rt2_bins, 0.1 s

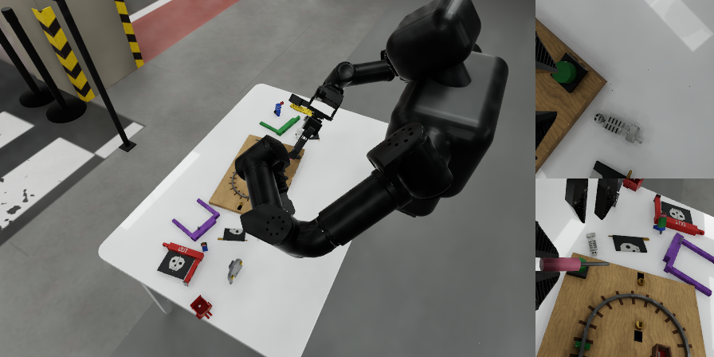R 380 -16 198, 19 73 -66, 37 -67 -64, 12. L 368 172 116, 14 -9 -99, 66 75 2, 31. Camera 49 745 1082, 31 -55 -78, -87 -50 0

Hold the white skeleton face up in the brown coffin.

0 128 128 128 128 128 128 255 127 131 124 136 123 117 173
